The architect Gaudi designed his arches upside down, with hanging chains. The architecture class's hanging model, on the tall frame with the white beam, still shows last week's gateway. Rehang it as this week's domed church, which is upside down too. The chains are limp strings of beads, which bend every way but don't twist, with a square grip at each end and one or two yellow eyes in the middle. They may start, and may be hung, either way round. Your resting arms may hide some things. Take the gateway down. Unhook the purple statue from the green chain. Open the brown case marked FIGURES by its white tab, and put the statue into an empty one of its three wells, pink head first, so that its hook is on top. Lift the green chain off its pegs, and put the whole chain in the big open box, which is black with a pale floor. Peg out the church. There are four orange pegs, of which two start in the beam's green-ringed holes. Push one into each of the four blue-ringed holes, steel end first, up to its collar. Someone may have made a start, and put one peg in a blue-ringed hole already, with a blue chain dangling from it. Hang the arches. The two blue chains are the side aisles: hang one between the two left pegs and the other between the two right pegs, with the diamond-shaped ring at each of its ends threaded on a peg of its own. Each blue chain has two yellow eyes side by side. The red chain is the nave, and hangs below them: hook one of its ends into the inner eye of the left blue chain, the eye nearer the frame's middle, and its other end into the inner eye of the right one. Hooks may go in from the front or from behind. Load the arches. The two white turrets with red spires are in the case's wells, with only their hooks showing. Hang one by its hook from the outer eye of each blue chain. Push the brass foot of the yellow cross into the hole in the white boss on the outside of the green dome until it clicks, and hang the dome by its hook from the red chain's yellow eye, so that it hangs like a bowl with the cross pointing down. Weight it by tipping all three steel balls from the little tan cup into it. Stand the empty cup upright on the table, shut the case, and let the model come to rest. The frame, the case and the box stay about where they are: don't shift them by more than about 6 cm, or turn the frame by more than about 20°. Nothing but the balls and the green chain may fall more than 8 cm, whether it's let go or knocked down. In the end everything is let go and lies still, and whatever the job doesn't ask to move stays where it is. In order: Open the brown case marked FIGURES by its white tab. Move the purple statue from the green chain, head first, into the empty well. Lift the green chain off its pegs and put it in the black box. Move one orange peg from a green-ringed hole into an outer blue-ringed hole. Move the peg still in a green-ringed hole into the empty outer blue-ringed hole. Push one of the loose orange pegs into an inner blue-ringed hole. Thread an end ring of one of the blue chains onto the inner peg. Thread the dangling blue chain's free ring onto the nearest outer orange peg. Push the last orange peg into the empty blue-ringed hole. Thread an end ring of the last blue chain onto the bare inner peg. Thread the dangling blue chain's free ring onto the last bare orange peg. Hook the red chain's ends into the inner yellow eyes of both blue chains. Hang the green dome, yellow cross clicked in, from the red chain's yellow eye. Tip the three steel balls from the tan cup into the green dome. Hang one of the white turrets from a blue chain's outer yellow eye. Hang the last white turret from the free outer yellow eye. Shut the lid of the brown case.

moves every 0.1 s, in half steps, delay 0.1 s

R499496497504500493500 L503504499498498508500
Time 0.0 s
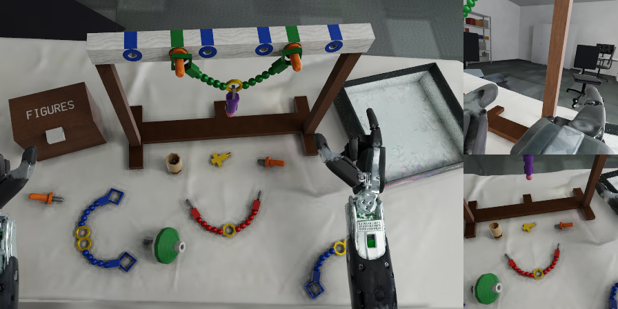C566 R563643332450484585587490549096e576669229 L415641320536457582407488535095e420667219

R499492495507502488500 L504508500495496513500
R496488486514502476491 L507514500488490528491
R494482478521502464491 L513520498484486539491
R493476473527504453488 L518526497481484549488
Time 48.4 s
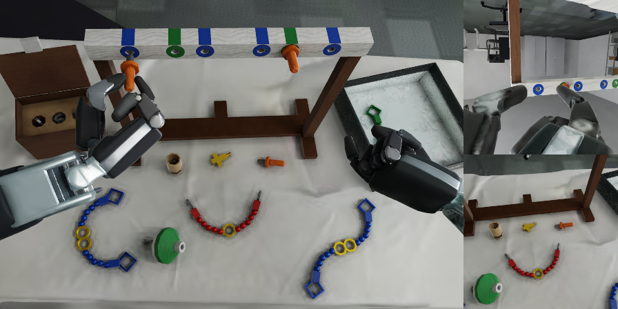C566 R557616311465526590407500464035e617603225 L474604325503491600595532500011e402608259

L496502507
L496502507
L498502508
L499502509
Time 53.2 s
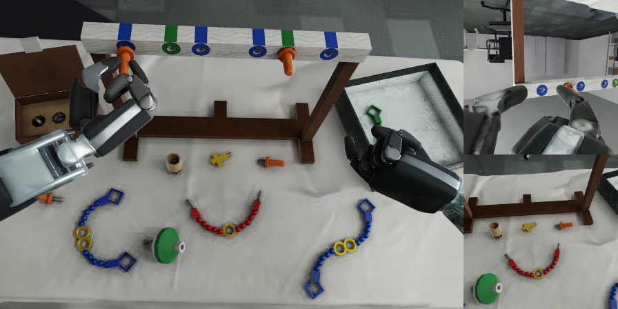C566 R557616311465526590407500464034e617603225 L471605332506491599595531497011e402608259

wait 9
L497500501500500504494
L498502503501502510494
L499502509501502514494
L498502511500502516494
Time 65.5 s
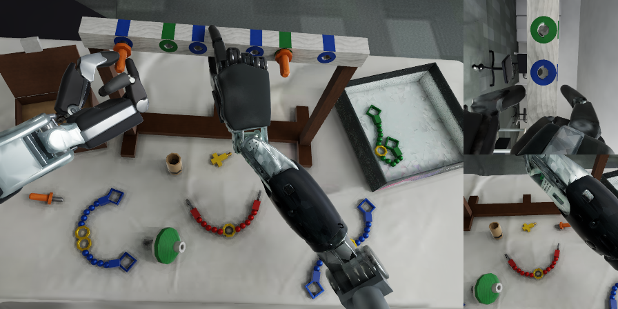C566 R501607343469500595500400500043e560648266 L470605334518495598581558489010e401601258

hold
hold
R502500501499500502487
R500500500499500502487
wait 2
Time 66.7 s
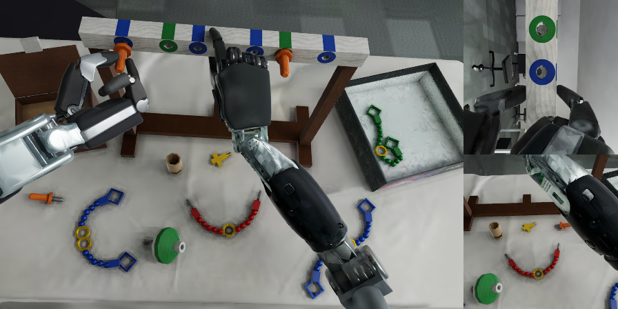C566 R501607343469500595500400500032e560648266 L470605334518495598581558489010e401601258

R500500500500500500488
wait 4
L501500503
L501500505
L500502507
L501502510
L500500500
L500500500
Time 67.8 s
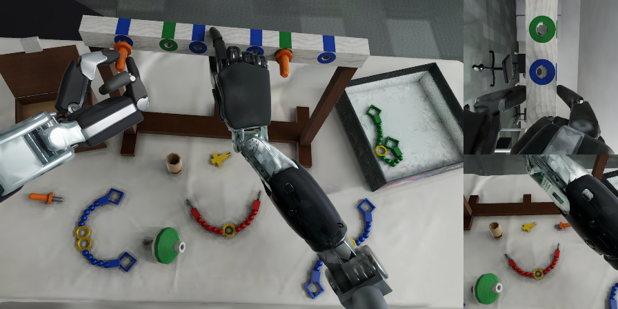C566 R501607344469500595501400500032e560648266 L470605334518495598580558489010e402601258

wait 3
L502500501500500496495
L501500503499498490495
L499500502499498486495
L499500502498498483495
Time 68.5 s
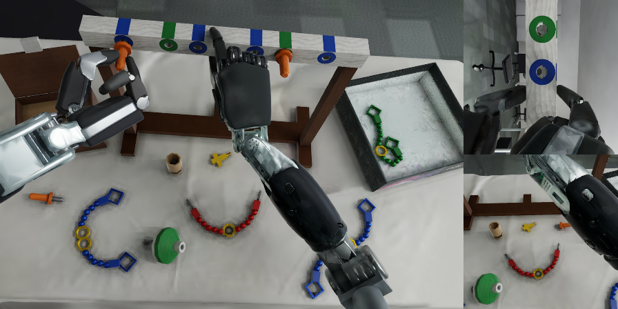C566 R501607344469500595501400500032e560648266 L470605334517494598583555489010e402602258

L499500502498498483495
L500500500501498482495
L501500498499498481495
L501500498498498483495
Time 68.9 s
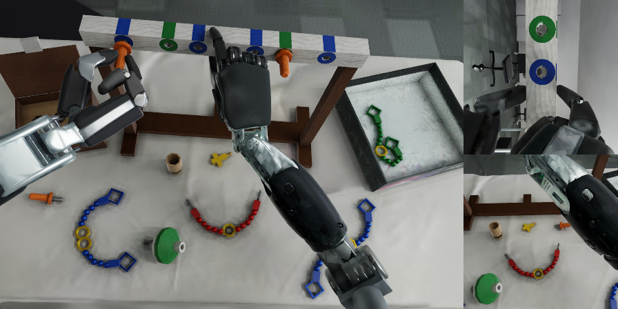C566 R501607344469500595501400500032e560648266 L470605334514492599589544490010e401604258

L502502501498498483495
L502502504498498483495
L502502504498498483495
L502502501499498481495
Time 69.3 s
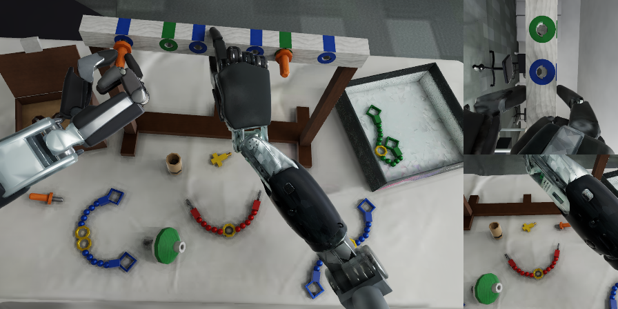C566 R501607344469500595501400500032e560648266 L470604335512491599594533492010e401607258

L501502498499498481496
L502502497498498483496
L503504499498500487496
L503504502499500490496
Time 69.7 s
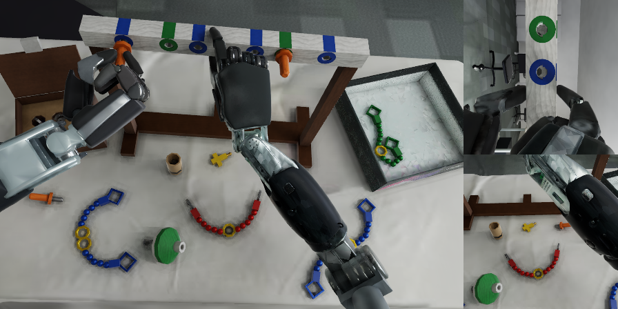C566 R501607344469500595501400500032e560648266 L469604335508490599598521494010e401609259

L504506505497500494496
L504506505
L504506500
L504506498
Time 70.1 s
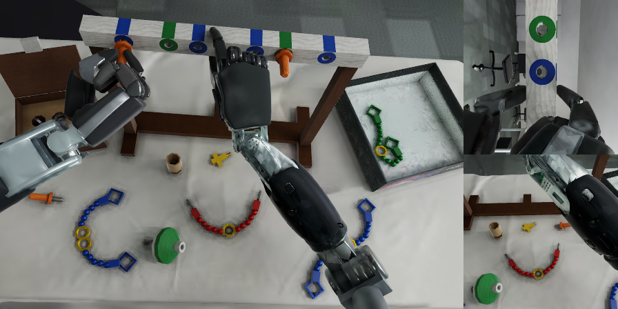C566 R501607344469500595501400500032e560648266 L469604335507490599598517495009e402610259

L504506498
L504506498
L504506498
L504506498
L500500500500500500497
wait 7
L500500500500500500519
L500500500500500500519
L501500498500500500508
hold
hold
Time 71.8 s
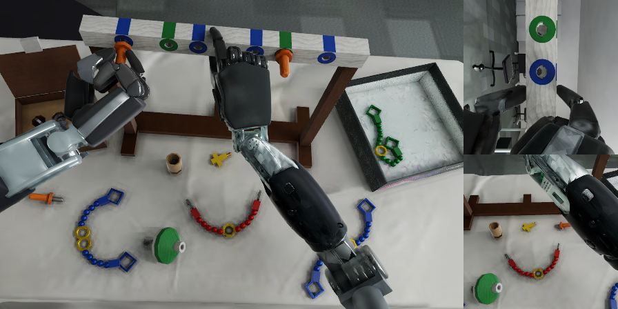C566 R501607344469500595501400500032e560648266 L469604335507490599598518495015e402610259

hold
L500504500499502497500
L498510499498502492500
L498510499498502492500
L499508497498502492500
L501502498499500495496
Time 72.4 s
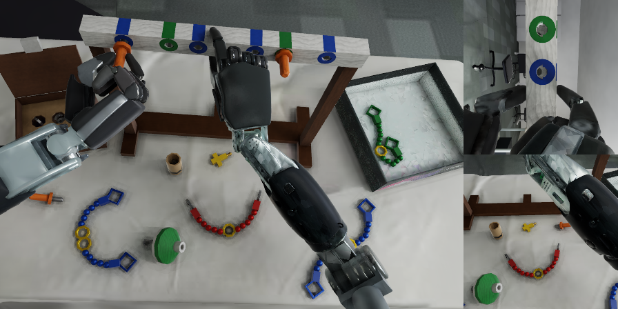C566 R501607344469500595501400500032e560648266 L469606335508492599599513493015e401611258

hold
L503498499
L503498499
L503496499
L503496499
L503496499500502500495
L503498499500502500495
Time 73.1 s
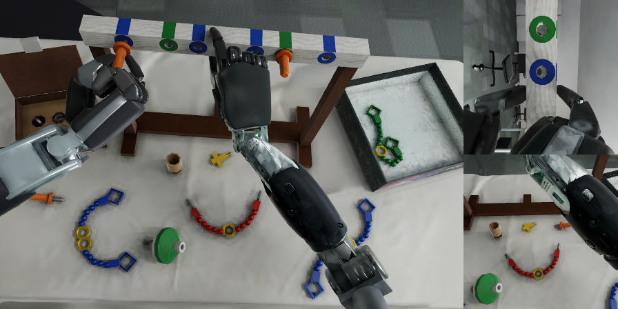C566 R501607344469500595501400500032e560648266 L469607335507492599599512494015e401611258

L503496499
hold
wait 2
L502496501503500499491
L502498501503500499491
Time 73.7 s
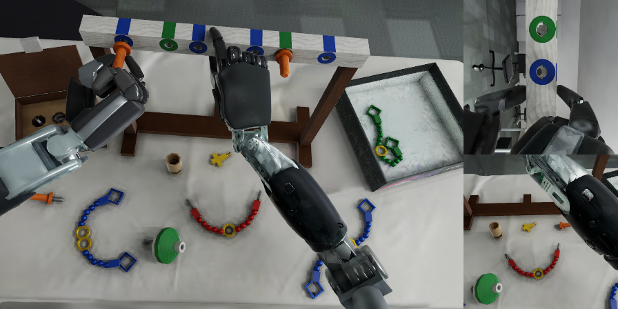C566 R501607344469500595501400500032e560648266 L469607335507492599599512494013e401611258

L500498500501500498492
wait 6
L501498503
L501500505
L500500507
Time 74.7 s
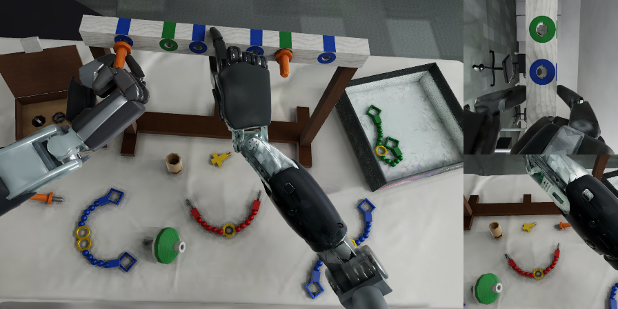C566 R501607344469500595501400500032e560648266 L469606335508492599599512493013e401611258

L500500507
L500500500
L500500500
hold
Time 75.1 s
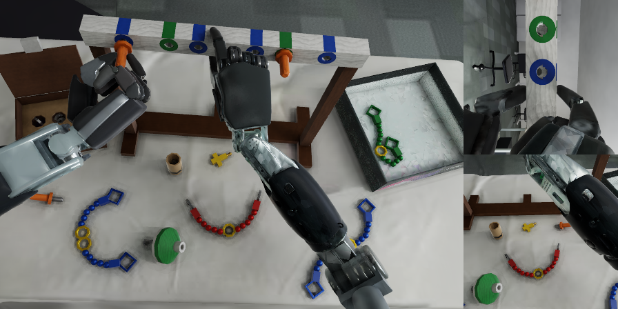C566 R501607344469500595501400500032e560648266 L469606335508492599599511493013e402611259

hold
L500500500500502504492
L499500502501502510492
L499500502501502514492
L499500502500502516492
L499500502501504519492
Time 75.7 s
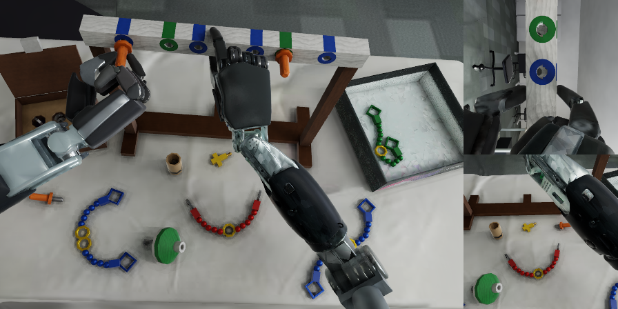C566 R501607344469500595501400500032e560648266 L469606335509492599598518492013e402610259

L498502499501504519492
L498502499502502517492
L499502502502502517492
L499504506499502518492
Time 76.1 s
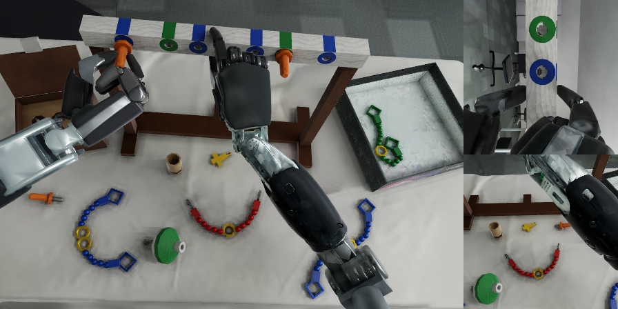C566 R501607344469500595501400500032e560648266 L469606335513492599595530490013e401608258

L499504506499502518492
L497504501499502518492
L497504498499502518492
L497504498500502516492
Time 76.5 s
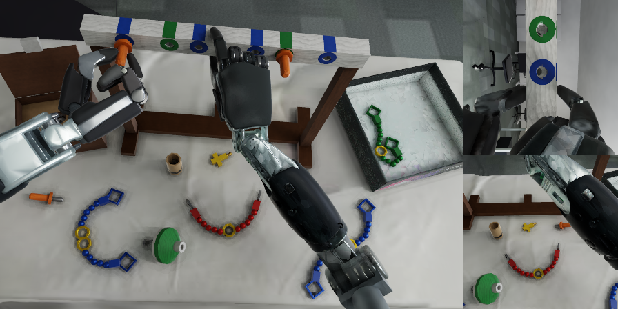C566 R501607344469500595501400501032e560648266 L470605336515494599591540488014e401605258

L498506503499502513492
L499506506500502507492
L497506505
L497506501
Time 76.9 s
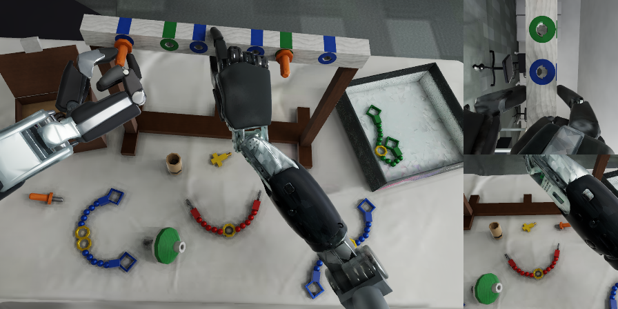C566 R501607344469500595501400501032e560648266 L470605336517494598588546487014e401604258

L497504498
L497506498
L497506501
L499506506
L498506508
L500500500500500500492
L500500500
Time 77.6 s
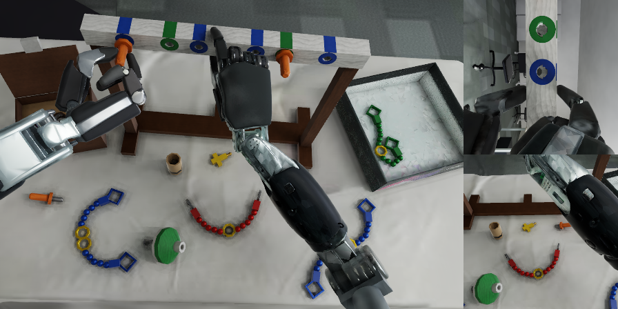C566 R502607344469500595501400501032e560648266 L470605336518494598588546487014e401604258

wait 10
L500502500499500497492
L500502500499500495492
L500502500500498493492
L500502500500498493492
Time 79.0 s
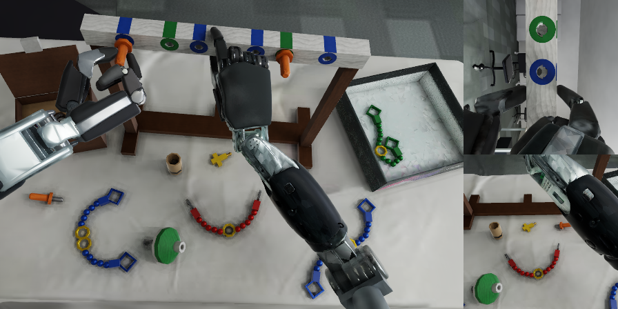C566 R502607344469500595501400501032e560648266 L469605336517494598589544487014e401604258

L500502500499498495492
L499502502499498495492
L499502502500500493492
L499502502500500493492
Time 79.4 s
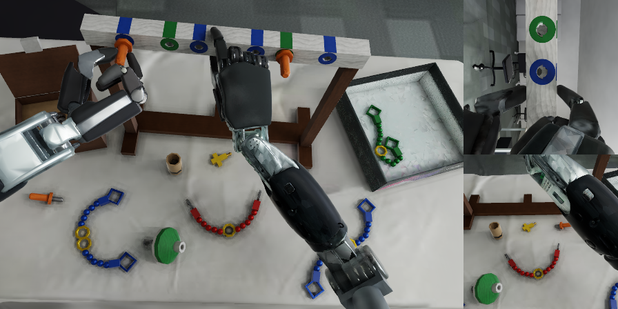C566 R502607344469500595501400501032e560648266 L469605336516493599591539488014e401605258

L501504503500498493492
L500504504500498493492
L500504504497498494492
L501504505497498494492
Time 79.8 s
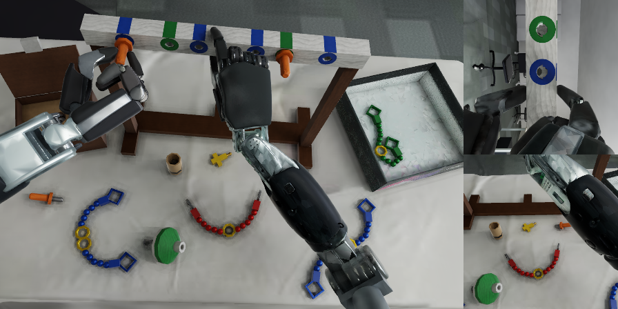C566 R502607344469500595501400501032e560648266 L469605337514493599594534489014e402607259

L500504507499500495492
L500504504500500493492
L500504500498498492492
L499504497498498492492
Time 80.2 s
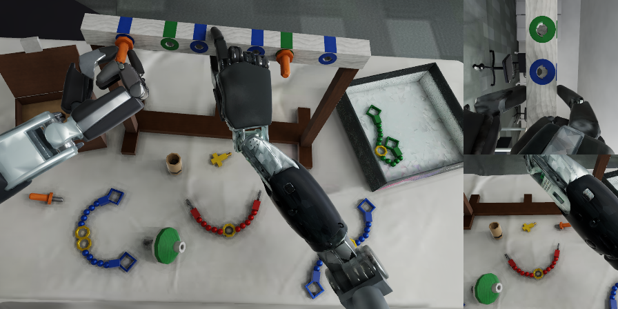C566 R502607344469500595501400501032e560648266 L470605337513492599595529489014e402608259

L499504497499500495492
L499504502499498495492
L501504505499498495492
L500504504499500495492
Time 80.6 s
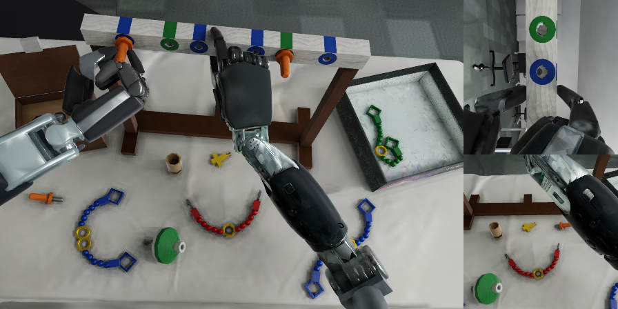C566 R502607344469500595501400501032e560648266 L469605337512492599596525491014e402608259

L500506500
L501506498
L501504498
L499506502
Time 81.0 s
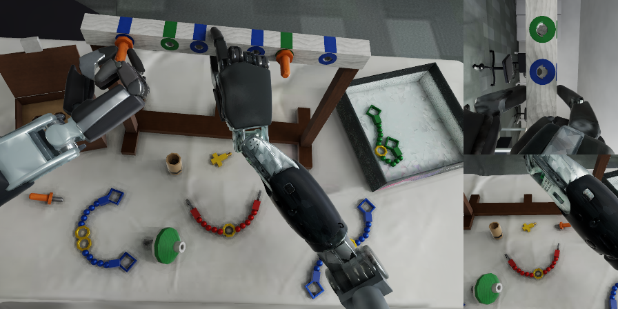C566 R502607344469500595501400501032e560648266 L469605337512492599597523491014e402609259

L501506503
L500506504
L500506504
L500504500
L500500500
hold
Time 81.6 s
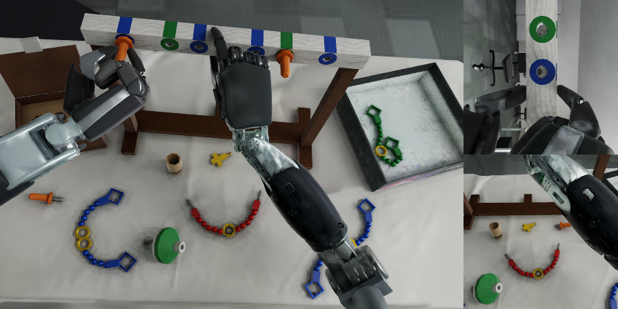C566 R502607344469500595501400501032e560648266 L469605337512492599597522490014e402609259

hold
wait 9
L500502500502500497492
L500500500501500494492
L500502500500498493492
